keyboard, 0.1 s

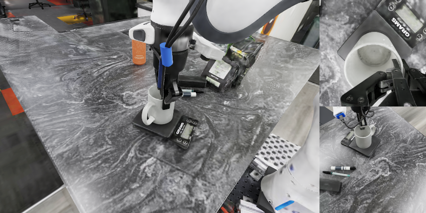R 36 309 372, 2 100 0, 33 -1 -94, 7. Camera 420, 4 65 76, 100 -6 0

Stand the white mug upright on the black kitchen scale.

> x7
